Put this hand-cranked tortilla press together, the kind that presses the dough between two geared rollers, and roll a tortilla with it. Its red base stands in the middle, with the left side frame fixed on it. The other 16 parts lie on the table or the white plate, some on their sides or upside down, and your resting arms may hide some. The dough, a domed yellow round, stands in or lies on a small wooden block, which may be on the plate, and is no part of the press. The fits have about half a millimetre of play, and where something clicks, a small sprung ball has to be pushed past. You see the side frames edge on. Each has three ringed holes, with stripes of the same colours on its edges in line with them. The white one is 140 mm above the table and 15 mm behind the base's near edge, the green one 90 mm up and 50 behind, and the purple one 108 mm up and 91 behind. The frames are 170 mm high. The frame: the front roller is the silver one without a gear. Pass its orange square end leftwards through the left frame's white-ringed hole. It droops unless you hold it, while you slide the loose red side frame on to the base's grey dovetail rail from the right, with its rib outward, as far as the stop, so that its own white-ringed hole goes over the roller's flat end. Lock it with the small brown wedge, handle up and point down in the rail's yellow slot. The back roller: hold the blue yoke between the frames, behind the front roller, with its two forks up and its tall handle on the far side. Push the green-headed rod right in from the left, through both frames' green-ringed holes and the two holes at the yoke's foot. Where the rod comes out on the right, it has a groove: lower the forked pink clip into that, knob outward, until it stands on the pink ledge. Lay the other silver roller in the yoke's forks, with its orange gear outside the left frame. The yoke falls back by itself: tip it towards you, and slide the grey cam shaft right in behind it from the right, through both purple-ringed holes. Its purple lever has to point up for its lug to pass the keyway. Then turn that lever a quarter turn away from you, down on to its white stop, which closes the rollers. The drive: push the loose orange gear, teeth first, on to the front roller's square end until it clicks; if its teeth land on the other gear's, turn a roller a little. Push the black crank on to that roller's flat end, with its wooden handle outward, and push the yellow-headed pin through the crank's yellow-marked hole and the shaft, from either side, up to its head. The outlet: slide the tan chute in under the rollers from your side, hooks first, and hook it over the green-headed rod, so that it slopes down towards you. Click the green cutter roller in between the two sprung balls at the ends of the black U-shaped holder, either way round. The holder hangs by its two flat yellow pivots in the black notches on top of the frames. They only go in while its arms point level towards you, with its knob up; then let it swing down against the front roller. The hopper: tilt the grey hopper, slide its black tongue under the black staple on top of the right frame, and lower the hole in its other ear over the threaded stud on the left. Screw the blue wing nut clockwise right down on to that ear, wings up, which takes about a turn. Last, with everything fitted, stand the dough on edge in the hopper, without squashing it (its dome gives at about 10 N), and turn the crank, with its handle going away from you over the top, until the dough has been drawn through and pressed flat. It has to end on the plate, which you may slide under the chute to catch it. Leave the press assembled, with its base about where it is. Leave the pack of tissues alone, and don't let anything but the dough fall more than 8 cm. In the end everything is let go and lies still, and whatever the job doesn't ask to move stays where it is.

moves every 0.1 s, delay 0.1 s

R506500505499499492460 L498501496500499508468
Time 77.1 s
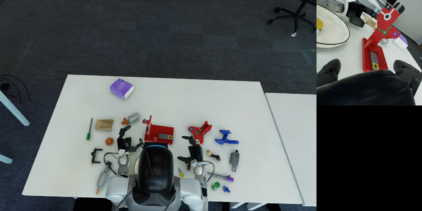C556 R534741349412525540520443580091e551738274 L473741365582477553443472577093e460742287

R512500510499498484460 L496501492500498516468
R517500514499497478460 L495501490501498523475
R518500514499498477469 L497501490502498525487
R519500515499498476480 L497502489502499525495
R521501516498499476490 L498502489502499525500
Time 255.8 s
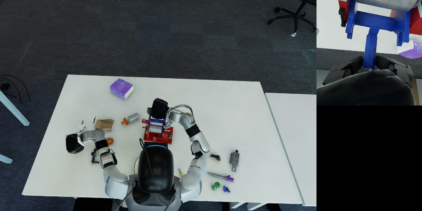C556 R503711390501572569400505496018e550701333 L398746357496595530400498492015e444722323

R498495494497499501490
R499497495
R499499496
R499500498
R499501498
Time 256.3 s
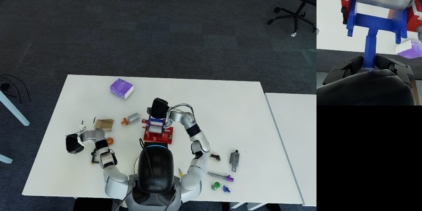C556 R503709389500574568400504496018e551700333 L398746357496595530400498492015e444722323

R499501498
R499501498
R499501498
R499501498
R499501498
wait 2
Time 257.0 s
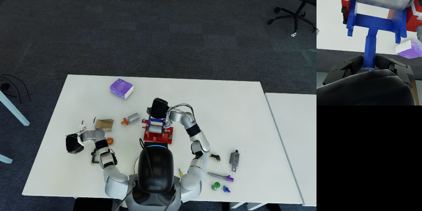C556 R503709389500574568400504496018e550700333 L398746357496595530400498492015e444722323

R500502499
R500502499
R500502499
R500502500
R500503503
R501503505498500500490
R501504508
R502503510498502499490
R502503511498502499490
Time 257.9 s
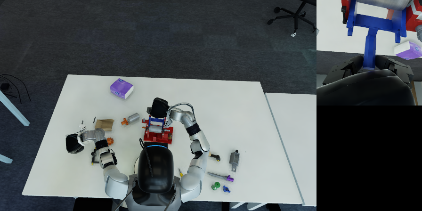C556 R503710390498575566400503494018e549699333 L398746357496595530400498492015e444722323

R502503511498502499490
R502506510
R502508508
R502510507
R502510508
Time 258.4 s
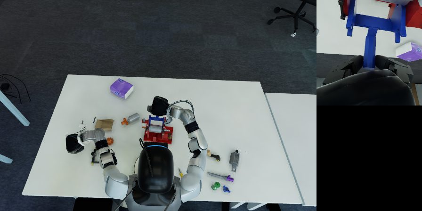C556 R503712393498577564400502495018e547698334 L398746357496595530400498492015e444722323

R502511508500501498490
R502512508
R502511505
R502509502
R501509500
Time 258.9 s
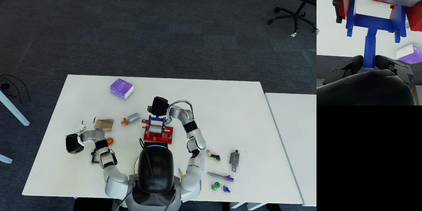C556 R503716395498578563400502495018e546699335 L398746357496595530400498492015e444722323

R501510500
R501507501
R501506500
R501508500
R501507500
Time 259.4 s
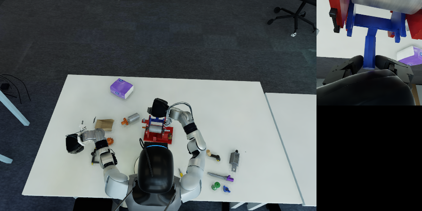C556 R503718394499577563400502495018e546701334 L398746357496595530400498492015e444722323

R501504501
R501502501
R502502501
R502502501
R501502501
R502502501
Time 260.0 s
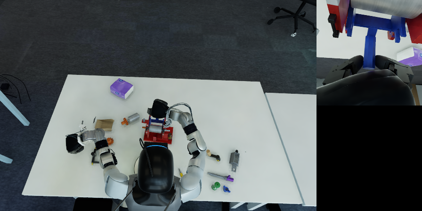C556 R503719394499577563400502495018e547702334 L398746357496595530400498492015e444724322

R502502501
R501502501
R501502502
R502502502
R502502502
R501502501
R502502501
R502502501 L504499502502507503490
R501502501 L509499504504514506490
R502502502 L514497508506520509490
R502502502 L516494510508521509490
R502502502 L517494511508521508490
R502502502 L518495511507521508490
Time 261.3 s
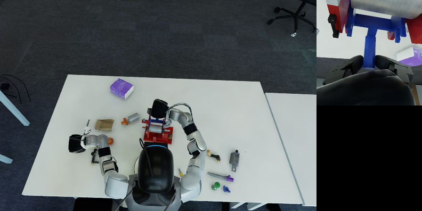C556 R503719394499577563400502495018e547702334 L403745358494592539402488515015e445731314

R502502502 L519494511507522508490
R501502501 L520495511507522507490
L520494511507522507490
L521494511507521507490
L522495511507521507490
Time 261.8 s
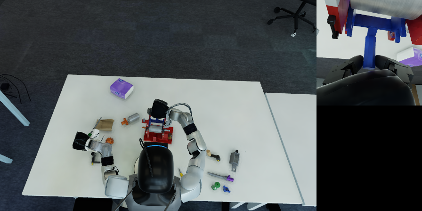C556 R503719394499577563400502495018e547702334 L411743362497587549414473543015e447736306

L522496511507522507490
L522496510507522507490
L523496510507522507490
L523496511507521506490
L524496511506521506490
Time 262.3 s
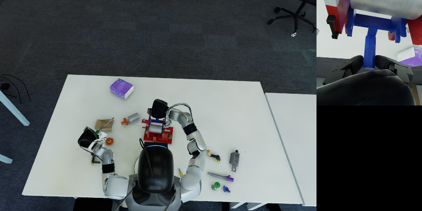C556 R503719394500577564400503496018e547702334 L420741367504582557435459564015e447738299

L524497511506521506490
L523496511507522506490
L523497512507522506490
L523498512506522505490
L523501512506521504490
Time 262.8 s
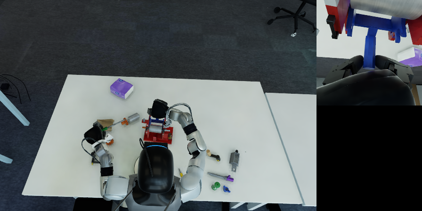C556 R503719394500577564400503496018e547702334 L431739373516577562466445576015e445737296

L521501512506521504490
L522502513506521503490
L521501514507521503490
L523500515508520501490
L521501513507518500490
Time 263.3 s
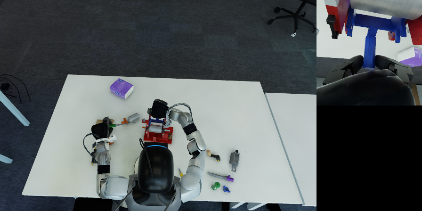C556 R503719394500577564400503496018e547702334 L440739379528573562494437577015e441736298

L516501509505513499490
L512501506504510498490
L510500504504507497490
L509499503504506497490
L507498502504504497490
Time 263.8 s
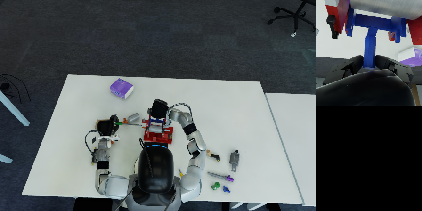C556 R503719394500577564400503496018e547702334 L447741382538570561508433573015e440734302

L506497502504503497490
L505497502503503497490
L505497502503503497490
L505498502503503497490
L502497502503501497490
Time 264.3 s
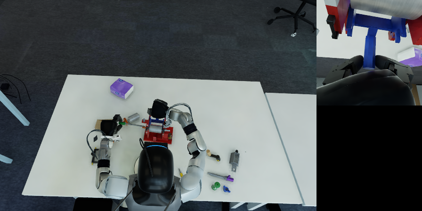C556 R503719394500577564400503496018e547702334 L451741383542568560512430570015e441734303

L499497501502500497490
L497497500501499497490
L497497500501499497490
L496497500501499497490
L496497500501499497490
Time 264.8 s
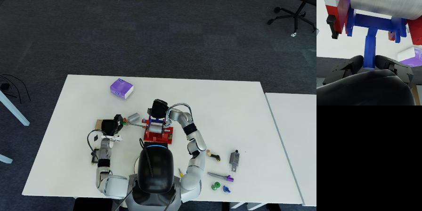C556 R503719394500577564400503496018e547702334 L452741383543567560513429570015e441734304

L496497500501499497490
L496496500501498497490
L496496500501498497490
L496495500501498497490
L496496500501499497490
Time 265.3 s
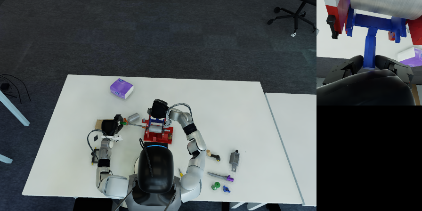C556 R503719394500577564400503496018e547702334 L452741383543567560513429570015e441734304

L496496500501499497490
L496497500501499497490
L496497500501498497490
L496496500501498497490
L496496500501498497490
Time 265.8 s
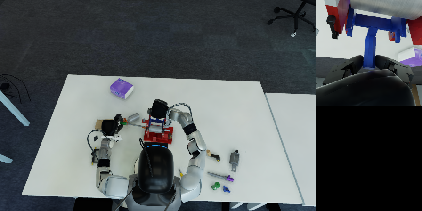C556 R503719394500577564400503496018e547702334 L452741383543567560513430570015e441734304

L496496500501499497490
L496497500501499497490
L496497500501499497490
L496496500501498497490
L496496500501498497490
